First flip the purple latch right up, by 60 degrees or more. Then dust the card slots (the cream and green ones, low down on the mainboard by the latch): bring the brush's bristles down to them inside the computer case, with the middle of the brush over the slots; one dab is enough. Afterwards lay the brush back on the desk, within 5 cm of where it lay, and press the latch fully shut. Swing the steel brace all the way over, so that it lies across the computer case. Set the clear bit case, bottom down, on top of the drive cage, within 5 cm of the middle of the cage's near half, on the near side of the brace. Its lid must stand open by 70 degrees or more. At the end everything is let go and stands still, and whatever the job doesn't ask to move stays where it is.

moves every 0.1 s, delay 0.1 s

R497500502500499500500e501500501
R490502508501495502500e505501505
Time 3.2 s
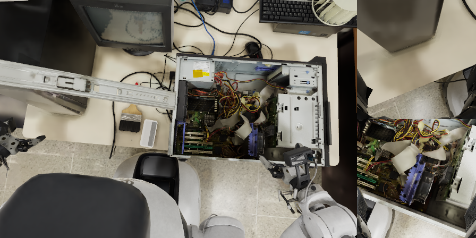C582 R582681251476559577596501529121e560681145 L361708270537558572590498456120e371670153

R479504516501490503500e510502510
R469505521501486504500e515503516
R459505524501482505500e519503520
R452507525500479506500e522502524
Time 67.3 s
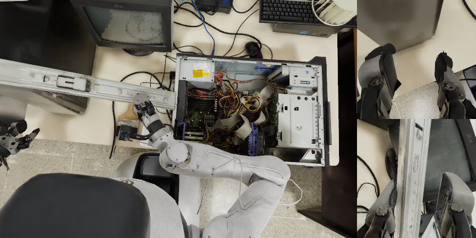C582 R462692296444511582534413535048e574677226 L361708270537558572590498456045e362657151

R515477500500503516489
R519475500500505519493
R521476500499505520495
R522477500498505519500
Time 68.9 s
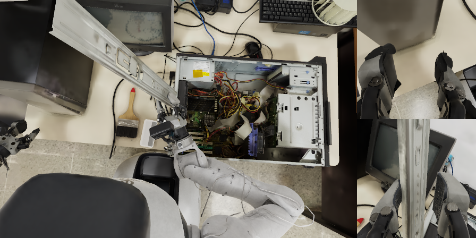C582 R488674294463481591590470531038e583679202 L361708270537558572590498456045e362657151

R517506500496502510500
R514506501496502508500e498506482
R514507501496502508500e496508480
R516508500496503511500
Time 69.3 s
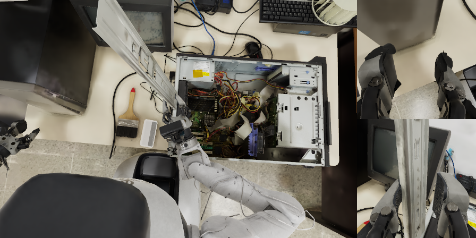C582 R493675294467480592594484530038e583680196 L361708270537558572590498456045e362657151

R516510500495503511500
R512509500496502508500
R511509500496502508500
R512510500496502510500
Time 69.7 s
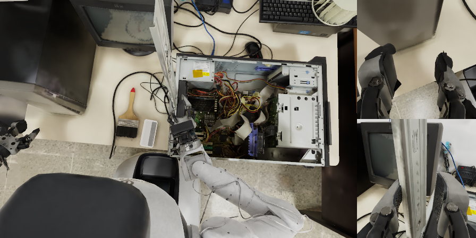C582 R499676294473480594596500528038e582682191 L361708270537558572590498456045e362657151

R514512500496502511500e494506482
R510510500497502508500e494506485
R511509500496502509500
R513508500495502511500
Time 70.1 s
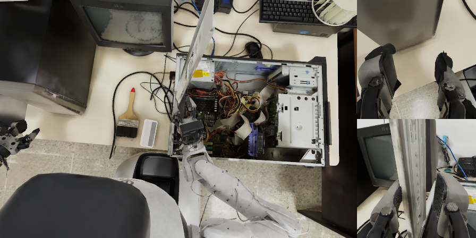C582 R503680294478480595596514525037e581683185 L361708270537558572590498456045e362657151

R514507500495502511500
R513507500495502512500
R512506499496502513500
R511506499496502513500
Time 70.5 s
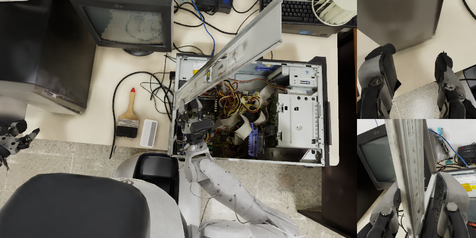C582 R509682294483484597592532521037e580683182 L361708270537558572590498456045e362657151

R511507499496503513500
R511508499496503513500
R510508499496503512500
R511508499495503512500
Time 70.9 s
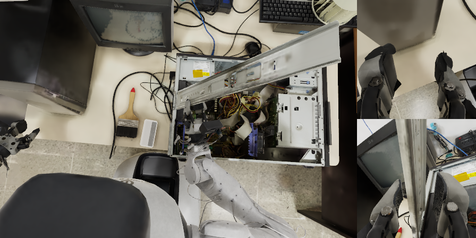C582 R514685294490487599585550515037e578684177 L361708270537558572590498456045e362657151

R511508499495503514500
R508505499497502512500e490506488
R507506499497503512500
R509508499497504514500
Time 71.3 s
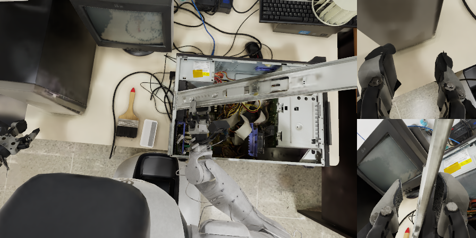C582 R519689293497493600576564507038e576686173 L361708270537558572590498456045e362657151

R508507499497504513500
R508508499496504512500
R507508499495505513500
R505506499496504512500
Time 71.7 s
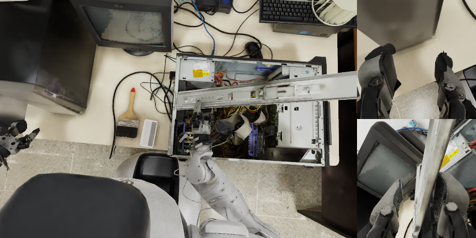C582 R523694293504500600563577497038e571688169 L361708270537558572590498456045e362657151

R505505500496504512500
R506506500496505513500
R504505499497505511500
R504505499497505511500
